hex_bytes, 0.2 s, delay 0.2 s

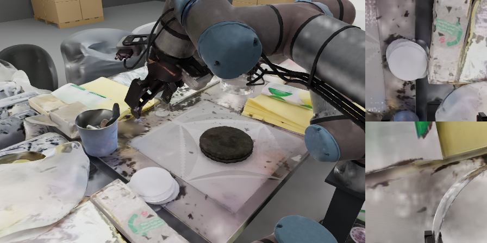R 371 602 1457, 0 100 0, -79 0 -61, 4. L -71 305 564, -33 90 28, -65 0 -76, 88. Camera 669, 0 52 86, 100 -1 0

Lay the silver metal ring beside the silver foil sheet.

7FF80A811800800800F6B800800800800800800000
